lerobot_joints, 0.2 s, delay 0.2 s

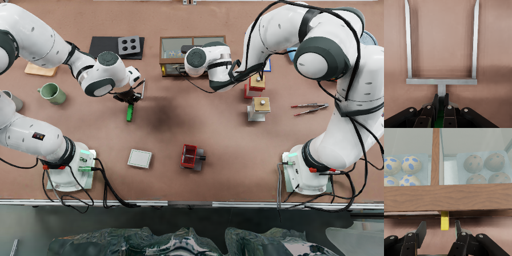R joints 40 32 13 -113 -59 150 100, 433 -22 66, 45 2 -89, 3 -100 0, 50. L joints -16 8 -21 -160 18 167 -54, 282 292 22, 2 2 -100, -1 -100 -2, 12. Camera -234 -27 1034, 36 1 -93, 1 -100 -1
{"right_j1.pos": 40.0, "right_j2.pos": 31.8, "right_j3.pos": 12.9, "right_j4.pos": -113.3, "right_j5.pos": -59.2, "right_j6.pos": 150.4, "right_j7.pos": 99.6, "right_grip.pos": 56, "left_j1.pos": -16.2, "left_j2.pos": 8.5, "left_j3.pos": -21.4, "left_j4.pos": -160.4, "left_j5.pos": 18.3, "left_j6.pos": 166.8, "left_j7.pos": -53.8, "left_grip.pos": 14}

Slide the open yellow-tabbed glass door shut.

{"right_j1.pos": 40.0, "right_j2.pos": 31.8, "right_j3.pos": 12.9, "right_j4.pos": -113.3, "right_j5.pos": -59.2, "right_j6.pos": 150.4, "right_j7.pos": 99.6, "right_grip.pos": 56, "left_j1.pos": -17.4, "left_j2.pos": 9.8, "left_j3.pos": -19.1, "left_j4.pos": -160.9, "left_j5.pos": 20.8, "left_j6.pos": 169.4, "left_j7.pos": -56.0, "left_grip.pos": 0}
